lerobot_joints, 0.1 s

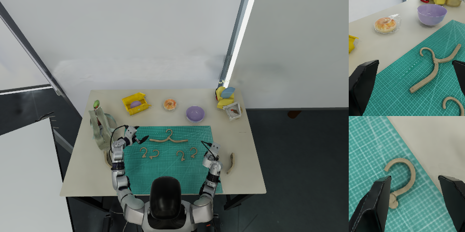R joints -41 -17 -27 -3 73 81 -76, 347 -265 50, 55 -34 -77, -51 -86 1, 51. L joints -56 40 1 28 -15 34 -58, 445 161 165, 67 -68 -30, -72 -70 -1, 82. Camera -107 -23 1179, 55 -1 -84, -1 -100 0
{"right_j1.pos": -41.1, "right_j2.pos": -17.0, "right_j3.pos": -27.0, "right_j4.pos": -2.9, "right_j5.pos": 72.9, "right_j6.pos": 81.1, "right_j7.pos": -76.1, "right_grip.pos": 62, "left_j1.pos": -56.5, "left_j2.pos": 40.5, "left_j3.pos": 1.2, "left_j4.pos": 28.2, "left_j5.pos": -15.1, "left_j6.pos": 33.7, "left_j7.pos": -57.7, "left_grip.pos": 100}

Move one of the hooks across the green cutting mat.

{"right_j1.pos": -40.7, "right_j2.pos": -17.4, "right_j3.pos": -26.7, "right_j4.pos": -2.4, "right_j5.pos": 72.3, "right_j6.pos": 80.6, "right_j7.pos": -75.2, "right_grip.pos": 60, "left_j1.pos": -56.5, "left_j2.pos": 40.5, "left_j3.pos": 1.2, "left_j4.pos": 28.2, "left_j5.pos": -15.1, "left_j6.pos": 33.7, "left_j7.pos": -57.7, "left_grip.pos": 100}
